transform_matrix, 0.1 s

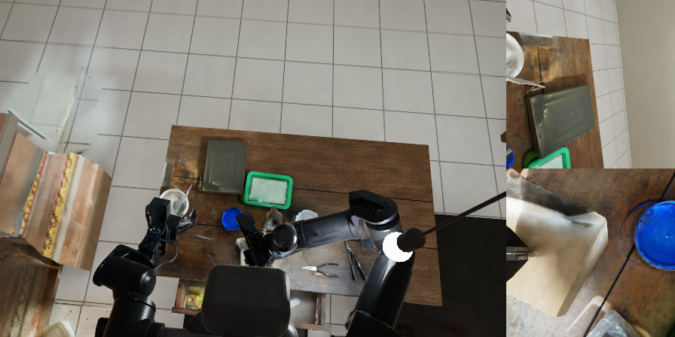R 239 -24 57, 0 0 -100, 46 -89 0, 2. L 360 234 205, 80 -10 -58, -14 -99 -3, 107. Camera 57 -14 1348, 36 2 -93, 8 -100 1
right matrix: 0.888 0.459 0.004 0.239 0.459 -0.888 0.004 -0.024 0.005 -0.002 -1.000 0.057; gripper: 0.002
left matrix: 0.576 -0.144 0.805 0.360 -0.107 -0.989 -0.101 0.234 0.811 -0.027 -0.585 0.205; gripper: 0.107

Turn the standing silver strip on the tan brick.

right matrix: 0.887 0.461 0.004 0.238 0.461 -0.887 0.003 -0.026 0.005 -0.001 -1.000 0.054; gripper: 0.000
